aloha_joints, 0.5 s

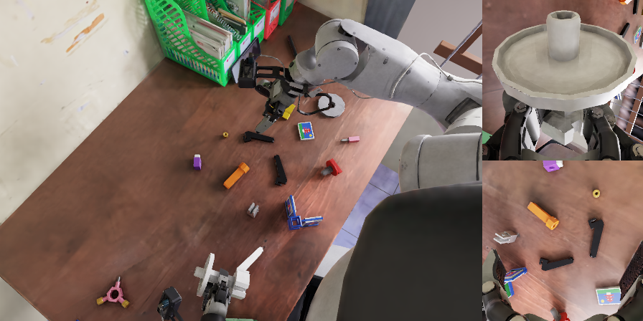R joints -123 -40 136 -122 -11 -10 70, 323 -403 205, 51 33 -79, 24 -94 -23, 121. L joints 94 -78 -67 -114 36 15 -65, 279 -10 89, 18 -73 -66, -11 -68 73, 28. Camera 229 -14 903, 12 -34 -93, -94 -34 0
[1.635, -1.364, -1.175, -1.986, 0.630, 0.260, -1.140, 0.24, -2.145, -0.702, 2.377, -2.123, -0.199, -0.176, 1.219, 1.00]

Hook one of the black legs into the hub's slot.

[1.635, -1.364, -1.175, -1.986, 0.630, 0.260, -1.140, 0.00, -2.124, -0.405, 1.964, -2.002, -0.384, 0.174, 1.098, 1.00]
